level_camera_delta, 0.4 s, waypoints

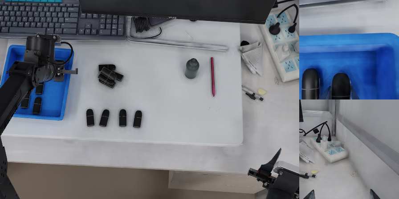R 357 999 199, 41 11 91, 91 -11 -40, 57. L -284 1085 481, 3 89 45, 100 0 -8, 20. Camera 1110, 0 94 34, 100 0 0

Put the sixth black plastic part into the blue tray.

R500500500500500500499 L502503505502500499515
